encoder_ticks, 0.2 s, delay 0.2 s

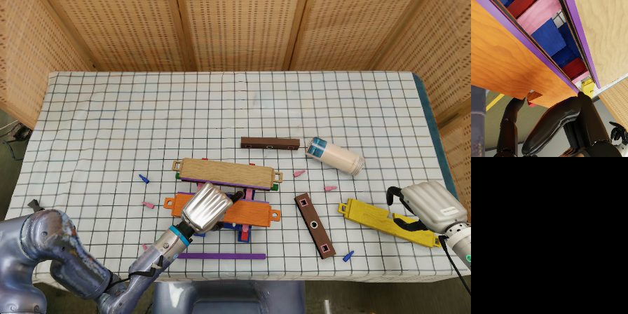R joints 20 -37 3 -102 -93 51 12, 330 -394 202, -9 49 -87, 98 20 1, 30, tips -22 99 110, -40 125 135, -40 85 90, -52 87 72, -66 87 59. L joints -76 -99 17 -106 49 93 32, 339 -10 152, -9 -60 -79, 75 -57 35, 79, tips 21 83 126, 38 147 139, 33 85 81, 45 87 64, 61 89 53. Camera 204 -32 850, 37 1 -93, 1 -100 -1
2272,1633,2079,886,991,2623,2180,30,-22,99,110,-40,125,135,-40,85,90,-52,87,72,-66,87,59,1182,922,2241,846,2606,3111,2410,79,21,83,126,38,147,139,33,85,81,45,87,64,61,89,53

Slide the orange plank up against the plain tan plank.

2272,1633,2079,886,991,2623,2180,34,-22,99,109,-40,125,135,-40,85,90,-52,87,72,-66,87,59,1168,943,2230,886,2594,3067,2373,85,21,83,126,38,147,139,33,85,81,45,87,64,61,89,53
